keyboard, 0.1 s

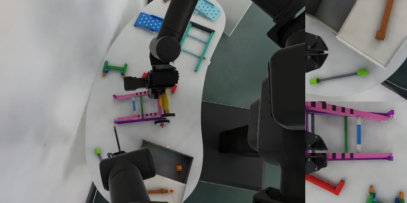R -8 856 256, -16 99 6, -9 -7 99, 12. L -119 846 -54, -14 99 -2, -96 -14 -26, 7. Camera 963, 0 97 24, 100 0 0

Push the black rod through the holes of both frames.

R> x12 L> a8 f10 s1 e2 x7
